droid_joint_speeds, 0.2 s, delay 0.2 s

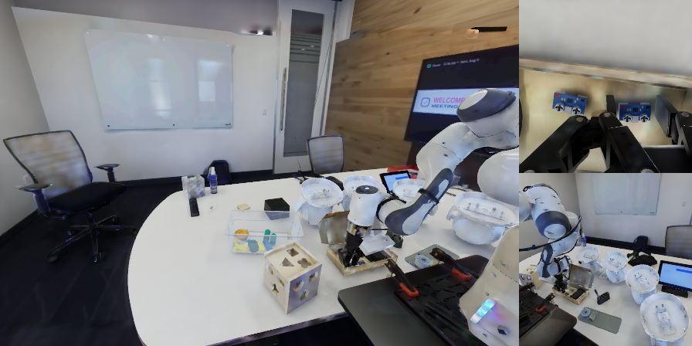R joints -51 63 40 -133 -105 143 71, 381 63 13, 0 -1 -100, -9 100 -1, 42. Camera -150 634 655, 89 -29 -35, -29 -96 3

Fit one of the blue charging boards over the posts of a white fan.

[-0.01, 0.00, -0.01, 0.01, 0.04, 0.05, -0.05, 0.98]
